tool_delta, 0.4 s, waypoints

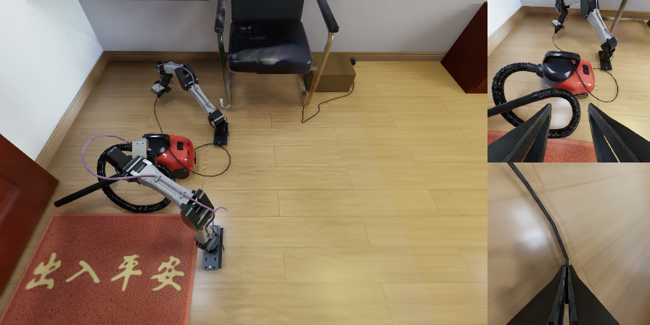R -596 1110 1351, -53 82 -22, -81 -41 43, 3. L -397 806 587, -6 60 80, 100 -2 9, 50. Camera 1146, 0 82 57, 100 0 0

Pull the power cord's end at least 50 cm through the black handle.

R501499501500500500497 L501500499500500500501
